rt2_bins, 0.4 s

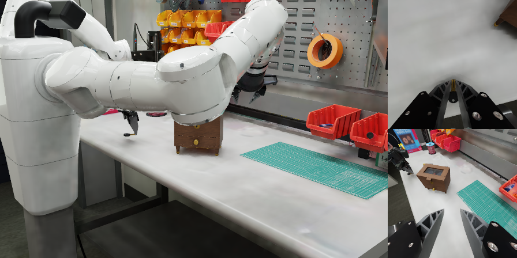R 452 -263 221, 42 52 -75, 78 -63 0, 33. L 418 216 41, 19 -7 -98, -35 -93 0, 8. Camera -434 -978 471, 67 69 -28, 72 -70 0

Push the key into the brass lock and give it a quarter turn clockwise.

0 130 137 131 139 132 123 134 131 125 136 115 126 134 255
